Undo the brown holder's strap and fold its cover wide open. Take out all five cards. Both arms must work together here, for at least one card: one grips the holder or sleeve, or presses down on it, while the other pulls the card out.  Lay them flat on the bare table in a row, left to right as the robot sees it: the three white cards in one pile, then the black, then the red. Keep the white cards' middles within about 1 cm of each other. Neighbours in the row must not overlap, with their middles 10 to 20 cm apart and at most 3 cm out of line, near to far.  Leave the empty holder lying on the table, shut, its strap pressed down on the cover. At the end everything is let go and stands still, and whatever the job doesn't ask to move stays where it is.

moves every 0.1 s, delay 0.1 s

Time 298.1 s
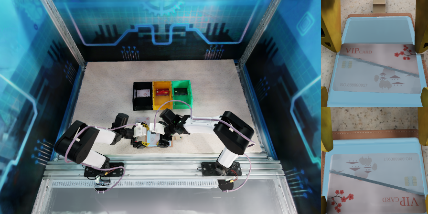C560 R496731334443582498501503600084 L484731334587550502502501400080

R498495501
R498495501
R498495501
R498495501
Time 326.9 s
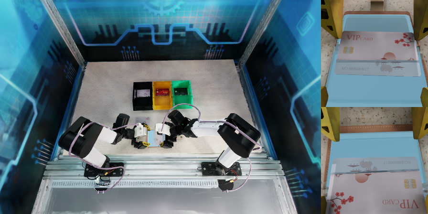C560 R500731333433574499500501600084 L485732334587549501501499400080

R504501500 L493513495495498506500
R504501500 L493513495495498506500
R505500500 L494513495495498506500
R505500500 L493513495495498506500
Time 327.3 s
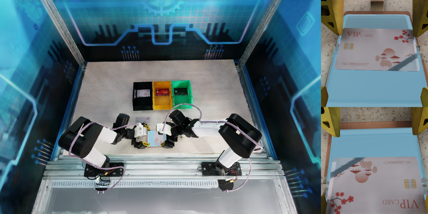C560 R501731333433574499500501600084 L485732334587549500501499400080

R505500500 L493513495495498506500
R505500500 L494513495495498505500
R506500500 L494513495495498505500
R507500500 L494513495495498506500
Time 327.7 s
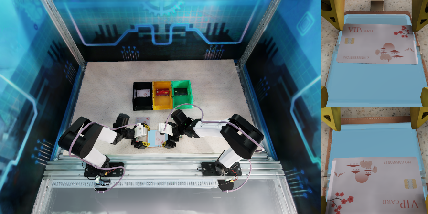C560 R503731334432574499500501600084 L485732334587549501501499400080

R507500500 L494513495495498506500
R507500500 L493513495495498506500
R507500500 L493513495495498506500
R507500500 L494513495495498505500
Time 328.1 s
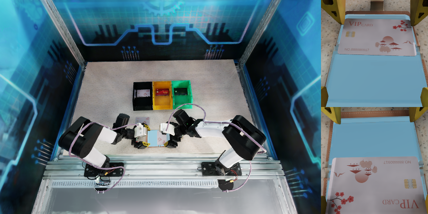C560 R506731334432574499500501600084 L485732334587549500501499400080

R507499500 L493513495495498506500
R504499500 L493513495495498506500
L494513495495498506500
L494513495495498506500
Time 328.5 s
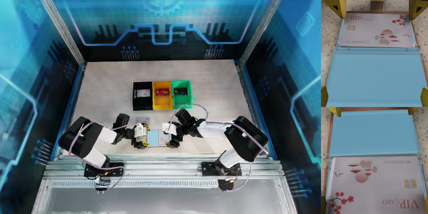C560 R508730334433574499500501600084 L485732334587549500501499400080

L493513495495498506500
L493513495495498506500
L494513495495498506500
L494513495495498506500
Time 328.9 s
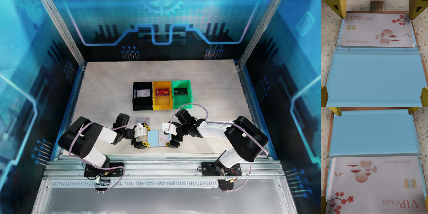C560 R508730334433574499499501600084 L485732334587549500501499400080

L493513495495498506500
R499498500 L498501496497499503500
R500496500 L502490498500501500500
R500494500 L501481498497499503500
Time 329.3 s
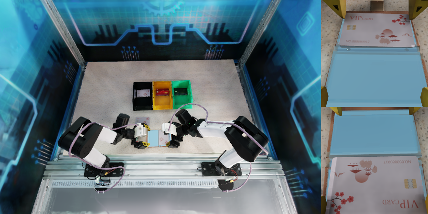C560 R508730333433574499498500600084 L485732333586551501502498400080

R500492500 L501473499495498505500
R499487502 L490468506496496503500
R498480503 L480465514498494501500
R496477505 L468470516499490502500
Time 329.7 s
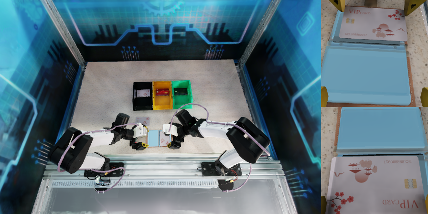C560 R511730331435576496497503600084 L479728332581558503509491401080

R493473508502502503500 L462474515501489502500
R490471512503502504500 L466475513503491502500
R483471517504505505500 L465477515504491502500
R477473520505508505500 L464476517505491502500
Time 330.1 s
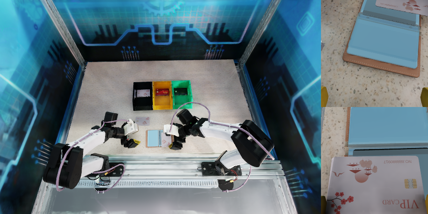C560 R511727330437577495497504600084 L468726334577563511524488404080

R475475522505510505500 L465476518506490502500
R474477522505514506500 L464476518507491503500
R474479522505518507500 L463476517507491504500
R474480523505520507500 L463476518507491504500
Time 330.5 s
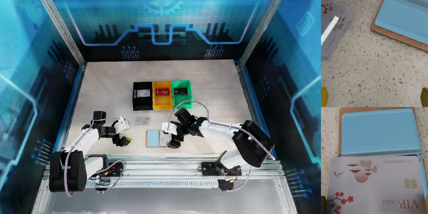C560 R509726332438579501506504600084 L455724337570568521539488409080

R472480525506524508500 L465477518508492504500
R471481527506528509500 L467478517508492504500
R470481527507531509500 L470480517508493504500
R471483528506532509500 L473480517508494503500
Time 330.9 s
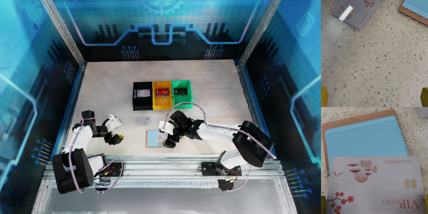C560 R503725334440579516527501596084 L443722340562573530552491415080

R473486528506534509500 L478481517508496502500
R473487529506535509500 L482482517508497502500
R471484530507535510500 L486482516508498501500
R469479532507535512500 L488482516508498501500
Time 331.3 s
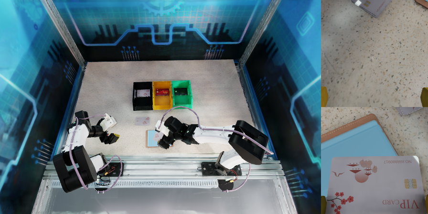C560 R501729336449581530548498588084 L438722340559574532556492417080

R466474533508536514500 L489482517508499501500
R466474532509536514500 L491482517508499501500
R467476530509535513500 L493482516508500500500
R470480528508535512500 L494482516508500500500
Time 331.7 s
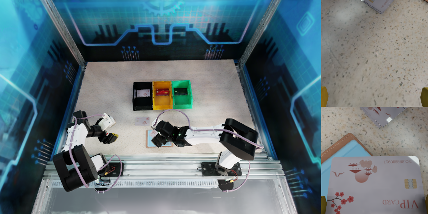C560 R495728341458578546570495572084 L437722340557575532557492418080

R474483526507535511500 L494482516508500499500
R477485523507535510500 L494482516509500499500
R480487521506535510500 L495483516509500499500
R481488520507535509500 L496482516509500499500
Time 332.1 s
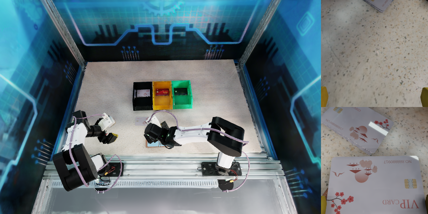C560 R488727346473575560588495547084 L436722340557575532557492418080

R483490518507534508500 L496482516509500499500
R485491516507530507500 L496482516509500499500
R489492513506527507500 L496482516509500499500
R491493512506524506500 L496482516509500499500
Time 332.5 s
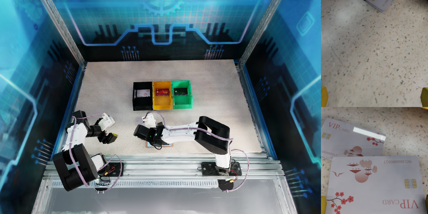C560 R485727349487574566597496524084 L436721341557575533557492418080

R490493512507523506500 L496482516509500499500
R489494511507522505500 L497484514508500499500
R490494509507519505500 L500488509506500498500
R493494507507514504500 L502493505504500498500
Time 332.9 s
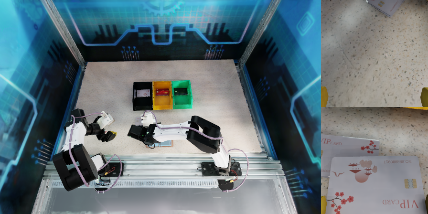C560 R483727351497573568600497508084 L435719343556575536557496418080

R495494505507510504500 L502494504504500498500
R495494505506507504500 L502494504504500498500
R492494505506505504500 L502494504504500498500
R490493505507504504500 L502494504504500498500
